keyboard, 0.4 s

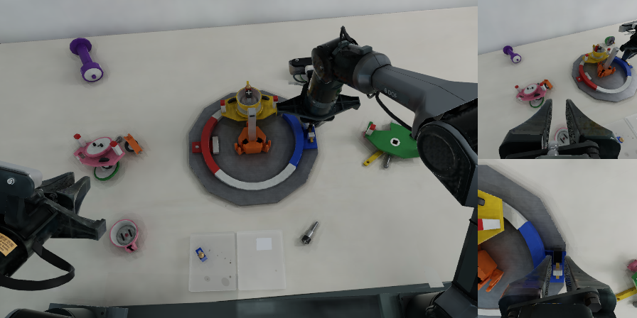R 133 651 400, -2 100 9, 100 1 8, 18. L -256 457 184, 18 57 80, 96 5 -26, 21. Camera 695, -4 90 43, 100 4 0

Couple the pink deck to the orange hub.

R> d12 r51 s14 i6 q1 j2 x1 L> a4 f8 w27 k9 e1 j2
